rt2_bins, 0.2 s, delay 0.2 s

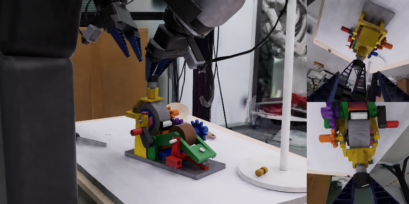R 270 76 211, -13 45 -88, -96 -29 0, 26. L 246 137 261, 8 -53 -84, 80 54 -26, 65. Camera -261 -909 385, 47 86 -21, 88 -48 0

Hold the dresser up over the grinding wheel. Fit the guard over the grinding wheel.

0 128 128 127 128 128 128 255 128 128 128 128 128 128 91
